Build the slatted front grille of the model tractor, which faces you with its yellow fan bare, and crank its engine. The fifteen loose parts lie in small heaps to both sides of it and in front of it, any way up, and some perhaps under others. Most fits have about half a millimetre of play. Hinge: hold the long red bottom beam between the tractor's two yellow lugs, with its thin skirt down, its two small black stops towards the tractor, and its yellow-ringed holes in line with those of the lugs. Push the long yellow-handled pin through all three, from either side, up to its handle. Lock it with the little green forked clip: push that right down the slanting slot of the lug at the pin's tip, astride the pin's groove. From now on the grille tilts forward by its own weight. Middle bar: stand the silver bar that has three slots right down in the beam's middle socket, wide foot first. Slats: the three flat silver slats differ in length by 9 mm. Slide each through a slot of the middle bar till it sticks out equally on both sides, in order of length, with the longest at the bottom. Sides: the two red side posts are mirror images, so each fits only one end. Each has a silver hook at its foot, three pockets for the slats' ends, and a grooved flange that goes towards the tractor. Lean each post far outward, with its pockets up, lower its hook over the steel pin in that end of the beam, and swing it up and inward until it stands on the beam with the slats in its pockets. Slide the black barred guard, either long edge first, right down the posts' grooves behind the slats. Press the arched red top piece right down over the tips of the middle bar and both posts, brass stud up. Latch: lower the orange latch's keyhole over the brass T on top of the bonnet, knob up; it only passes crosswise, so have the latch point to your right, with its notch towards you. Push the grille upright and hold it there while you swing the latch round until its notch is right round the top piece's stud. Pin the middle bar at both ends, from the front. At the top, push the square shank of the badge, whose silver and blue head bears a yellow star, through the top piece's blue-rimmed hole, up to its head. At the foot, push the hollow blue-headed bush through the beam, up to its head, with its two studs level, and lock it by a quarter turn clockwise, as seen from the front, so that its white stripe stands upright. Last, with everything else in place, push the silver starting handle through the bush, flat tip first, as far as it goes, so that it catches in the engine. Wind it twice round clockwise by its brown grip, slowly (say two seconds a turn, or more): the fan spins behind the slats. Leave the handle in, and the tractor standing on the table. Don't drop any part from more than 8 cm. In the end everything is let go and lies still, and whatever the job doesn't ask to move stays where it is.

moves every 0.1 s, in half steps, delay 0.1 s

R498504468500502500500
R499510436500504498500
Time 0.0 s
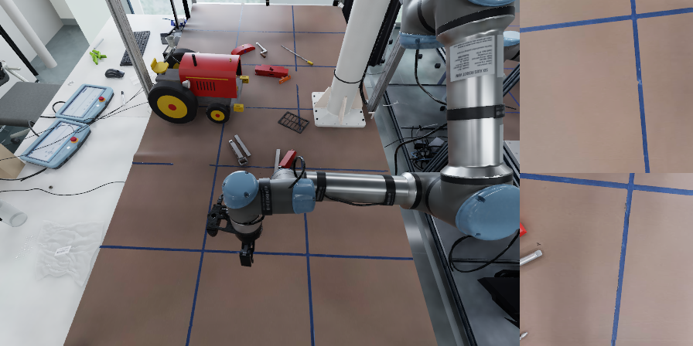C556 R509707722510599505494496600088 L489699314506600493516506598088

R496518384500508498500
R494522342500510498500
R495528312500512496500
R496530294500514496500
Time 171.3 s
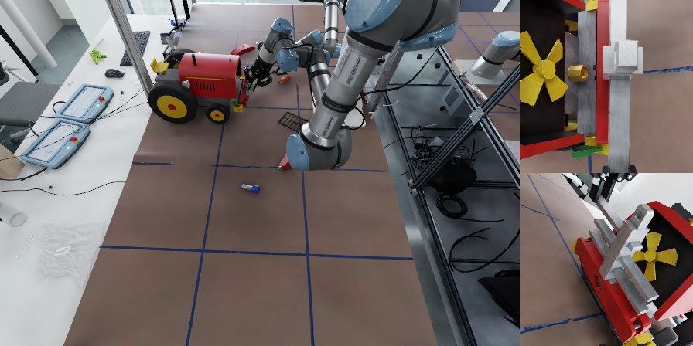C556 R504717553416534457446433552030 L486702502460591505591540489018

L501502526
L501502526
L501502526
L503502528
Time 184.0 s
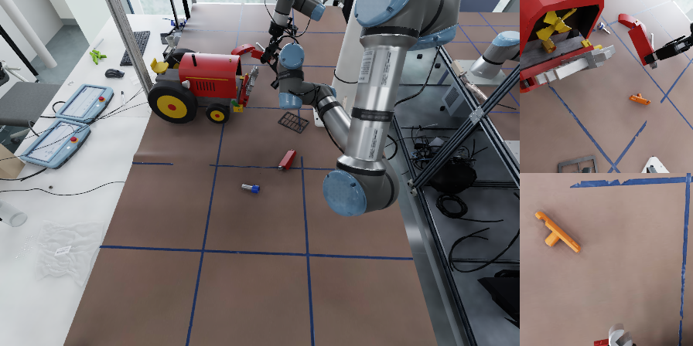C556 R510708570473594479503479402015 L520679490502575566564449557051

R573448398500384548490 L502498548498496460500
R563456393501386552490 L504498548496496460500
R555462389499386554490 L504498548496496460500
R544474382499388558490 L504498546494496460500
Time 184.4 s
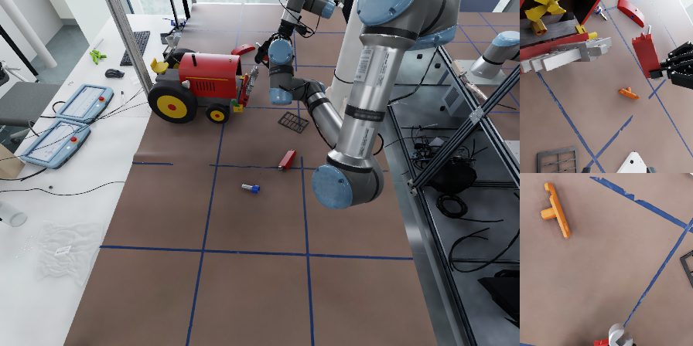C556 R519702558469588465553485416015 L520679496513575565554439558051

R536482376499390562490 L502498546494496460500
R524498367499394566490 L502498546494496460500
R513508359497396570490 L502498546494496460500
R506512374497412564490 L502498540494496466500
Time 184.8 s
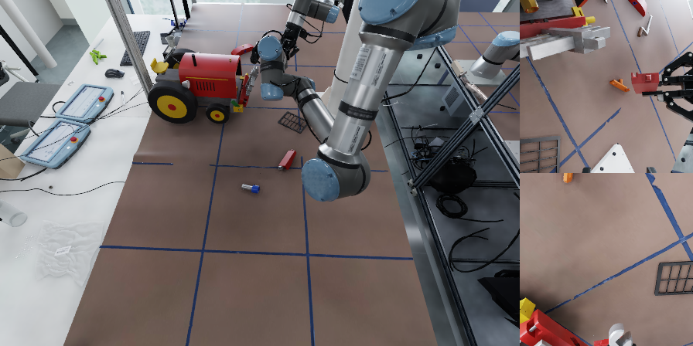C556 R522701542467579449586503449015 L521679501525573564542433561051

R503514390497426556490 L502498534495498472500
R500510424498450538490 L501498524497498480500
R500508452499470524490 L501498516497498488500
R501504474499484512490 L500498508500500494500
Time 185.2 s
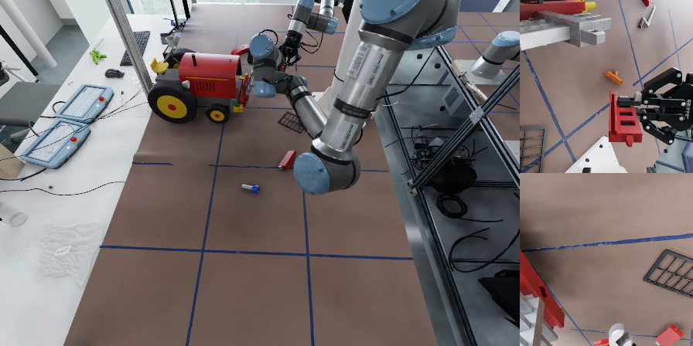C556 R522702530467572439594523475015 L521679505532571563534430562051

R501502488500492506490 L498498504
R502500494
R502500496
hold
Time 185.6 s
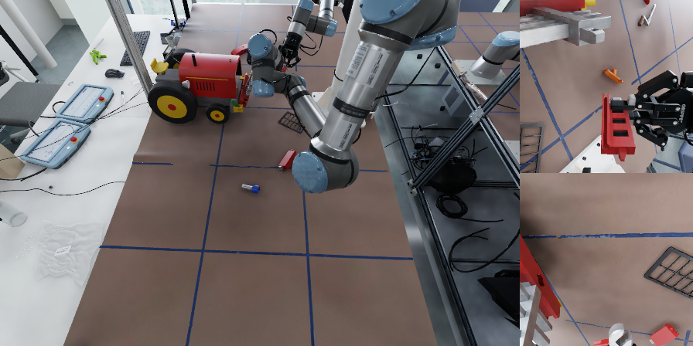C556 R522702529467571438594525479015 L521679505533571563533429562051

hold
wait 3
L503516518500498500500
L504532538500498502500
L507550554
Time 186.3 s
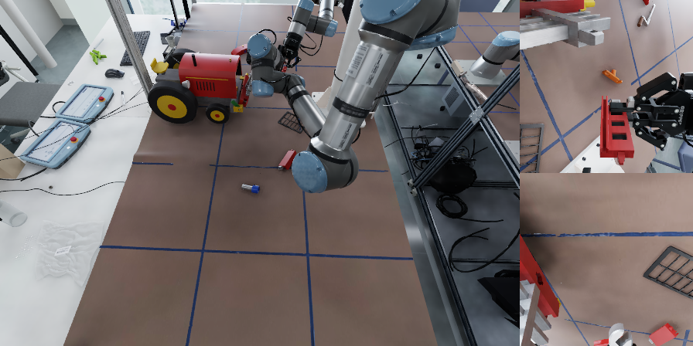C556 R523702529467571438594525479015 L521679506533571563533429562051

L511560566500496504500
L517566567
L521568567
L523558557
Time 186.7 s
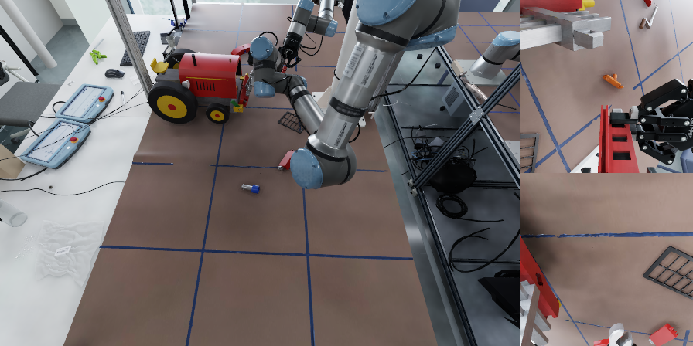C556 R523702529467571438594525479015 L522686514531571563533430563051

L520550547
L518538535
L513528525
L511518517
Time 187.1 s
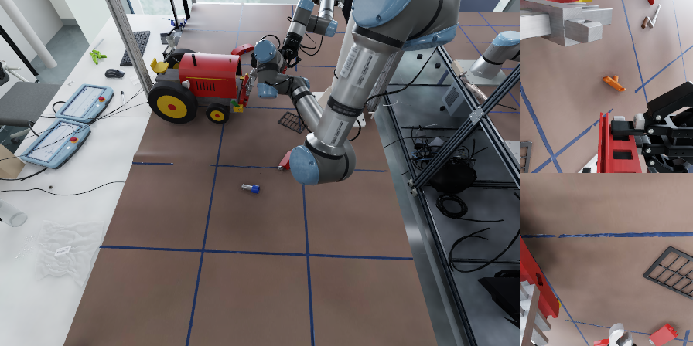C556 R523702529467571438594525479015 L524692519530571563533430563051

L507512512
L504506506
L504504504
L502502502
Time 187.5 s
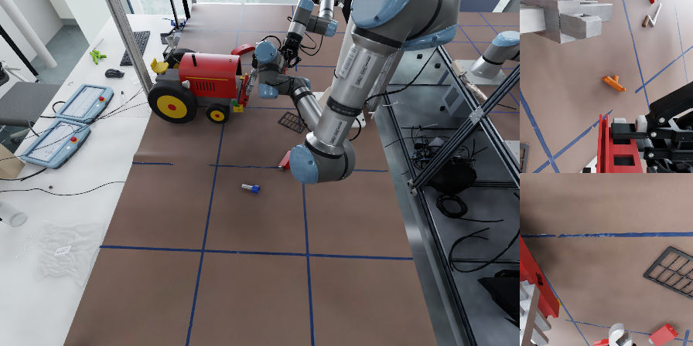C556 R523702529467571438594525479015 L525693520530571563533430563051

hold
hold
L502502500500500500460
L502502500500500500460
L500500500500500500460
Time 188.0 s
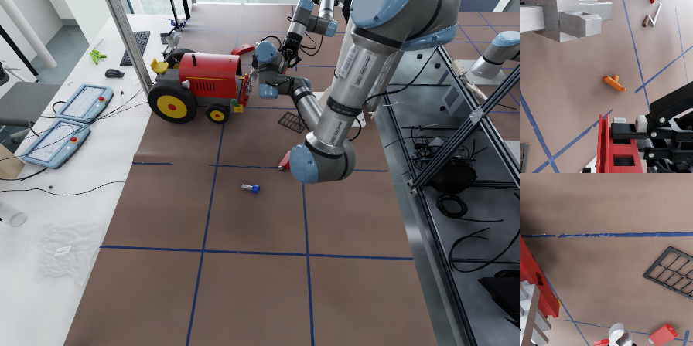C556 R523702529467571438594525479015 L525693521530571563533430563051

hold
L500500500500500500460
L500500500498500500460
L500500500498500500460
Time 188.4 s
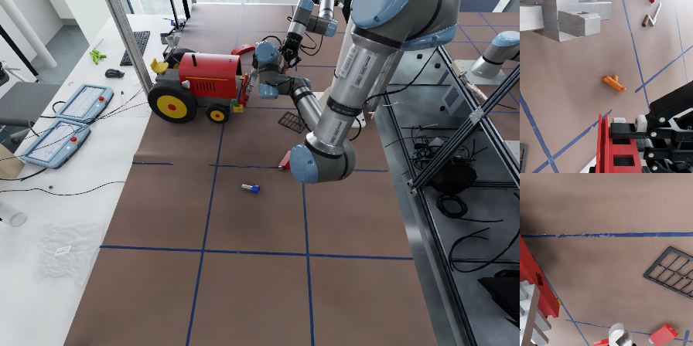C556 R523702529467571438594525479015 L525693521530571563533430563040

L500500500498500500460
hold
hold
hold
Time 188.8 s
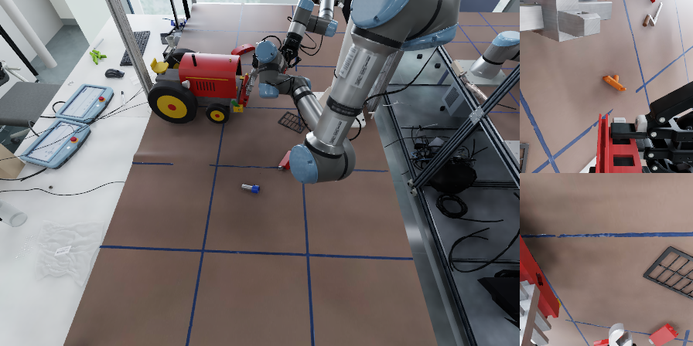C556 R523702529467571438594525479015 L525693521530572563533430563040

hold
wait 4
R500500500500500500514
R500500500500500500510
R500500500500500500510
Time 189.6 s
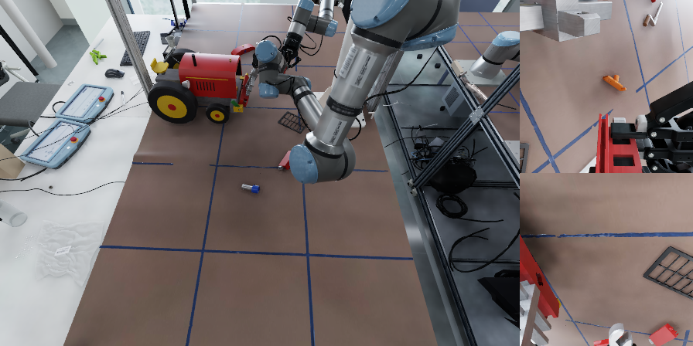C556 R523702529467571438594525479015 L525693521530572563533430563040

R500500500500500500510
R500500500500500500508
hold
hold
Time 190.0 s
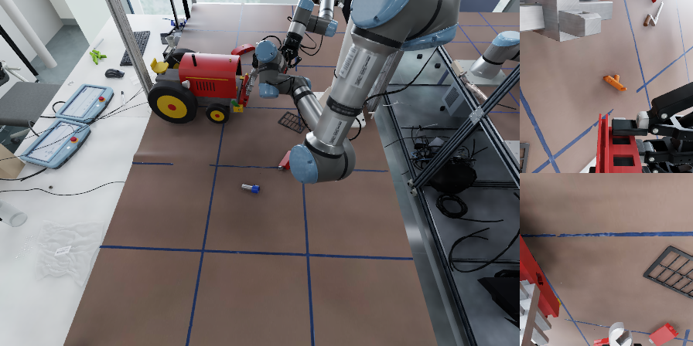C556 R523702529467571437594525479024 L525693521530572563533430564040

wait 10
R511476521
R522452543
R533432562492514490500
R542420574483528479500
R533444554470548463500 L496500494502504504490
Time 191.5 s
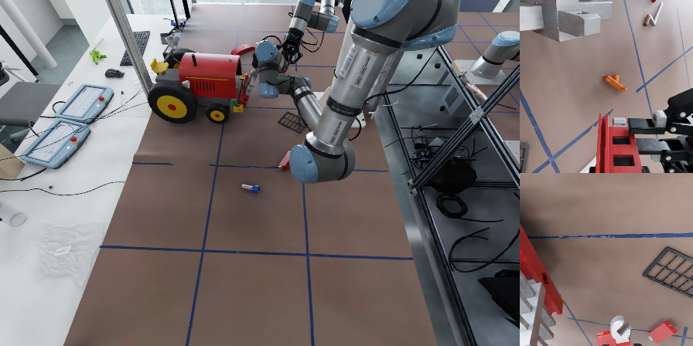C556 R525697534466570437594523475024 L525693521530572563533430563040

R522470533461564450500 L492500490504506510490
R511494511453574440500 L485500481507512520490
R504512498449582434500 L477500475509516530490
R500520490445584433500 L472500469512520535490
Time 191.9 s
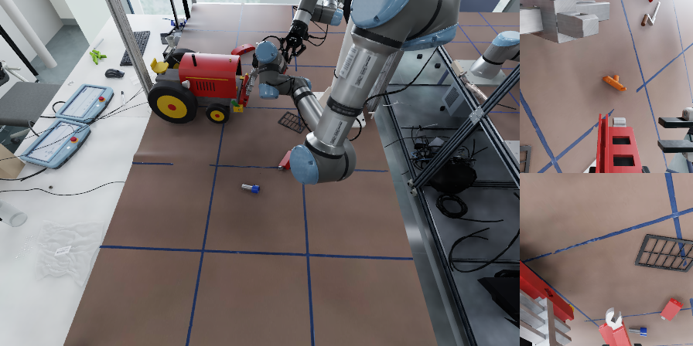C556 R527693538464567435586498449024 L524694519529572563539431561040

R497528488443584431500 L470498465512522539490
R497530486440584429500 L468500462512522541490
R497532486440582429500 L468500460512522541490
R497532486438582427500 L466500456512522541490
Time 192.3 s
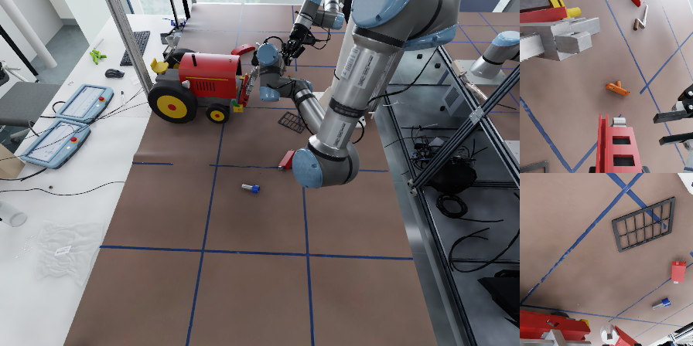C556 R527696536459563434557461428024 L521694515523573565555436553040

R497532486436580427500 L466502454510522542490
R497530484436580427500 L465502448510524542490
R497530484434578427500 L465504446510524544490
R497530484432576427500 L465504442508524544490
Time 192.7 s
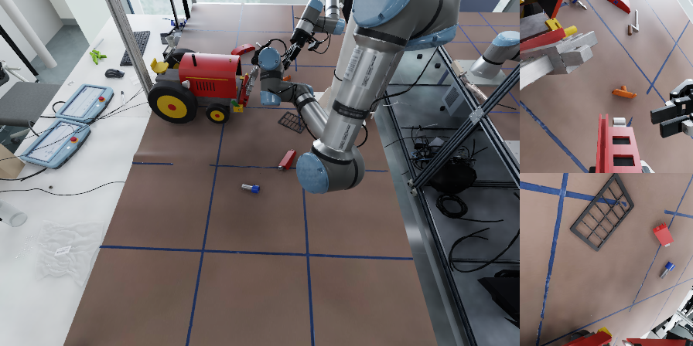C556 R526700535455558432516431430024 L517694509516573566570444544040

R497530484432576427500 L463506438508524544490
R497530486430574425500 L463508436508524544490
R497530486430572425500 L461508436506522544490
R497530486428570425500 L461510436506522544490
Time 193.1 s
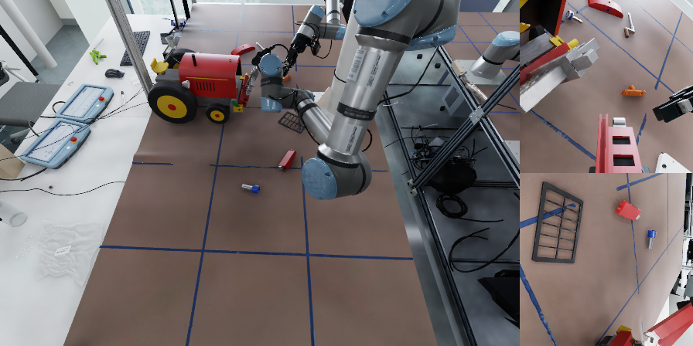C556 R526703533450553432473415454024 L513695502510573567583457535040

R497530484426570426500 L459510436506522544490
R497530484426568426500 L457512438504524544490
R495530484424568426500 L455512440504524544490
R495530486424566426500 L453514442502524544490
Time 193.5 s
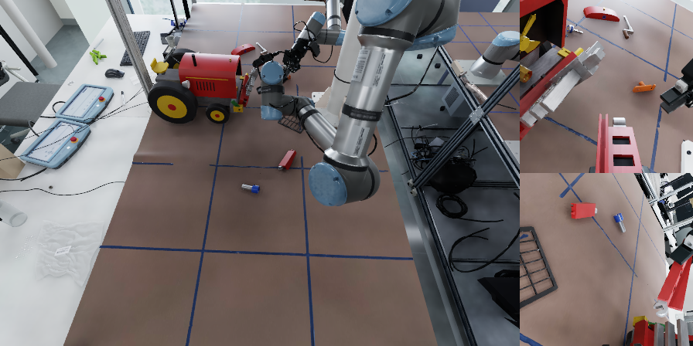C556 R525707531446548432439421493024 L509696495503573568593472525040

R497530486422564426500 L449516442502522544490
R497530486422564424500 L447518447500522544490
R497530486420562424500 L446520451500522544490
R497530484420560424500 L442520459500522544490
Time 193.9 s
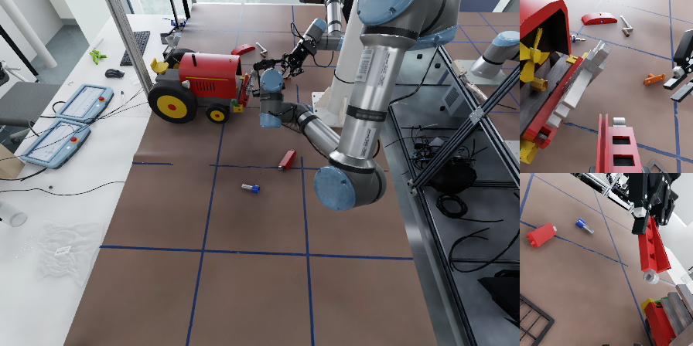C556 R524710530441544432422448534024 L503698488496572569598490516040

R497530484418560426500 L440520465498522544490
R497530484418558426500 L437522473498522544490
R497530486416558426500 L435522479498522544490
R497530486416556426500 L431522487496522544490
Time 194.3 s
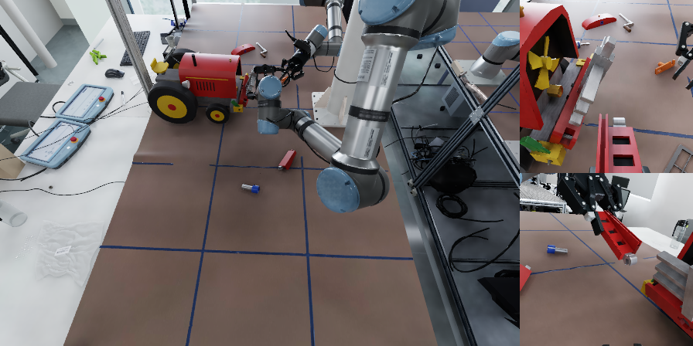C556 R524713528437540433424490565024 L496701484490571569599508506040

R497530486414556426500 L428522494496522544490
R497530486414554426500 L426522500496522544490
R497530486412554426500 L424522502496522544490
R497526488425546438500 L434520503496518538490
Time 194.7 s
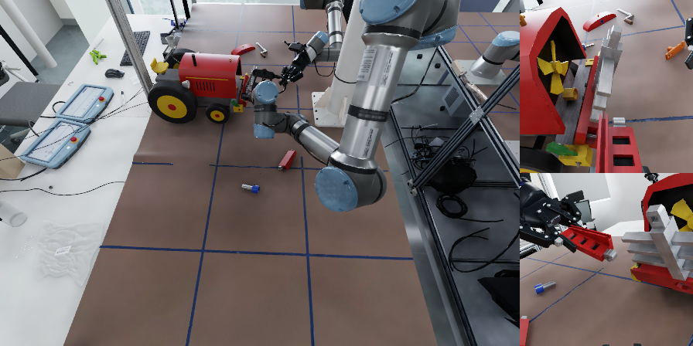C556 R523717526434536435446536576024 L488704484483570570596526497040

R500522490435540447500 L444516503496516534490
R500516492456526464500 L456522506497510524490
R502510494473516477500 L466526508499506514490
R502506496485508487500 L474530509500504508490
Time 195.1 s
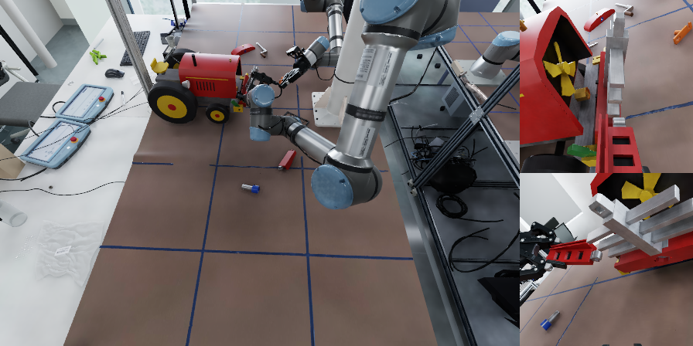C556 R522719525431534436467564570024 L482706484479568570592538490040

R502502498492504492500 L481530511
L487526511
L488522509
L492516506
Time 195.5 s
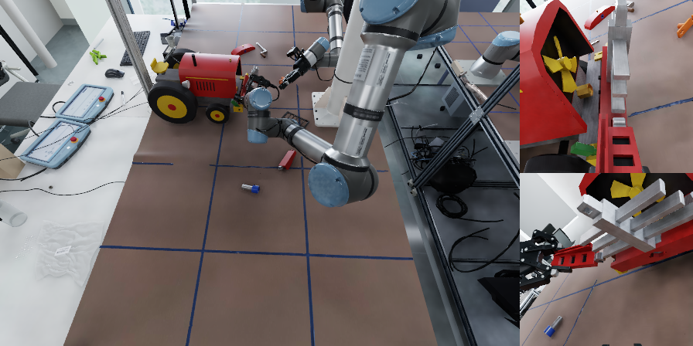C556 R522720525431534436470567568024 L479709485478568570591540490040

L494510504
L496506502
hold
hold
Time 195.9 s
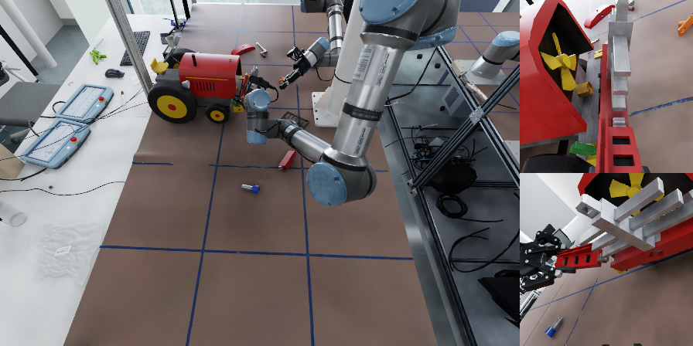C556 R523720525431534436471567568024 L479711486478568570591540490040

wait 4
L500500502
L498504502
L498508504
L496512504
L496512506
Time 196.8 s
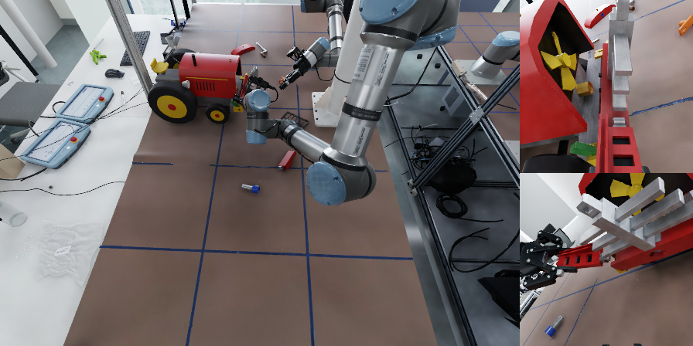C556 R523720525431534436470567568024 L479711486478568570591540490040

L494514506
L494512504
L496512504
L496510504
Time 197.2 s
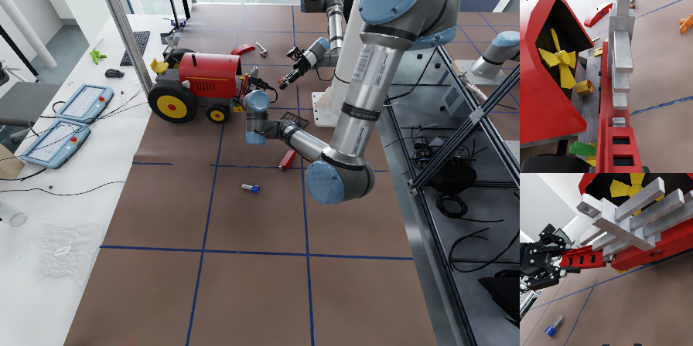C556 R523720525431534436470567568024 L478713487478568570591540490040

L496510504
L496510504
L498508502
L498508502
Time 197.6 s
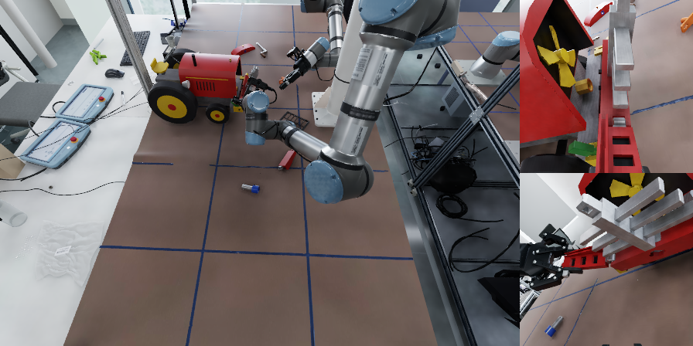C556 R523720525431534436470567568024 L477714487478568570591540490040

L498508502
L498508502
L496508502
L496508502
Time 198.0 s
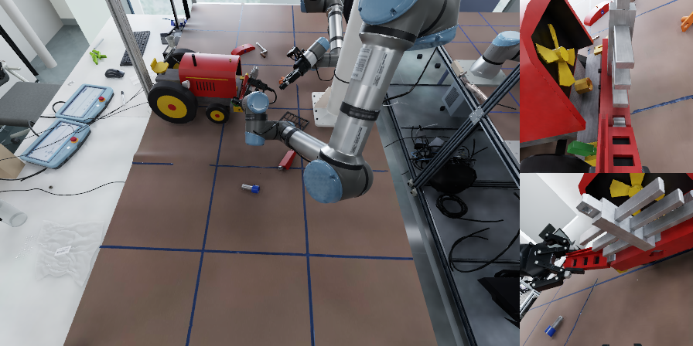C556 R523720525431534436470567568024 L477715487478568570591540490040

L496508502
L496508502
L498508502
L498506502
